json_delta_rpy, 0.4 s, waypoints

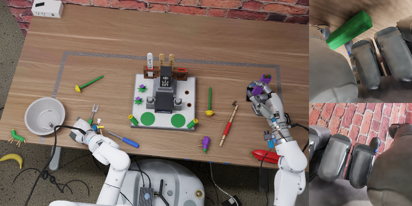R 505 -296 318, 37 90 24, -90 28 34, 22, tips -23 -148 238, -20 -175 238, -2 -142 143, 18 -144 136, 36 -150 126. L 418 318 9, 26 -4 -96, 15 99 0, 29, tips -46 144 231, -45 180 231, -14 143 136, 7 145 130, 26 152 122. Camera -9 -10 1352, 38 4 -92, 10 -100 0

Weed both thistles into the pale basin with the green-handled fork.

{"right": {"position": {"x": 0.0, "y": 0.0, "z": -0.2}, "rotation": {"roll": 0.1, "pitch": 0.0, "yaw": 0.0}, "grip": 0.25, "index": {"index_x": 0.1, "index_y": 0.3, "index_z": -0.1}, "middle": {"middle_x": 0.0, "middle_y": 0.0, "middle_z": 0.1}}, "left": {"position": {"x": -0.7, "y": 0.9, "z": -1.3}, "rotation": {"roll": 0.0, "pitch": 0.3, "yaw": 0.0}, "grip": 0.10, "thumb": {"thumb_x": 4.4, "thumb_y": 7.4, "thumb_z": -3.1}, "index": {"index_x": 1.9, "index_y": -4.8, "index_z": -1.8}}}
